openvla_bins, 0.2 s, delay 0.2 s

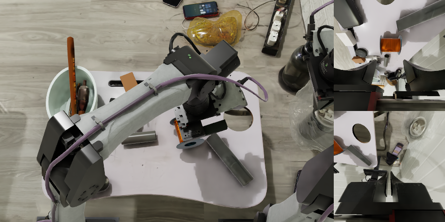R 330 -17 682, 4 31 95, 99 -11 -1, 6. L 42 25 761, 15 35 93, 25 89 -38, 85. Camera 833, -5 -38 -92

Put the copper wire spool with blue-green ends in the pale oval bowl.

128 128 128 128 128 128 18 130 134 143 128 128 128 254
